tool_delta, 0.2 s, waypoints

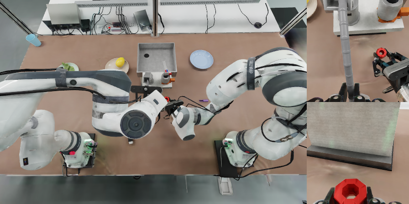R 86 883 346, -28 51 82, 95 0 32, 43. L -29 608 208, 3 90 44, 100 0 -6, 9. Camera 937, -1 94 35, 100 1 0

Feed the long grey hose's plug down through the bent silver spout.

R500500500500500500460 L500498498499501500491
